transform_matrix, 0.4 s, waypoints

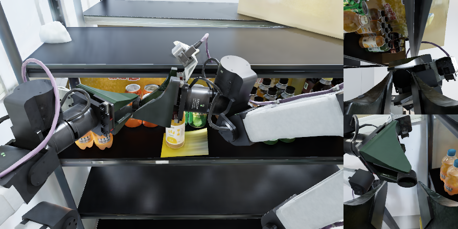R 198 64 561, 4 99 12, 98 -1 -19, 47. L 208 87 568, 85 -52 -3, -5 -13 99, 28. Camera -243 1 862, 81 -1 -59, -1 -100 0
right matrix: 0.190 0.981 0.035 0.198 -0.128 -0.011 0.992 0.064 0.973 -0.193 0.123 0.561; gripper: 0.047
left matrix: 0.519 -0.046 0.853 0.208 0.844 -0.132 -0.520 0.087 0.136 0.990 -0.030 0.568; gripper: 0.028

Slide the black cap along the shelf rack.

right matrix: 0.166 0.984 0.065 0.206 -0.136 -0.042 0.990 0.066 0.977 -0.173 0.126 0.571
left matrix: 0.519 -0.045 0.853 0.208 0.844 -0.132 -0.520 0.087 0.136 0.990 -0.030 0.567; gripper: 0.000
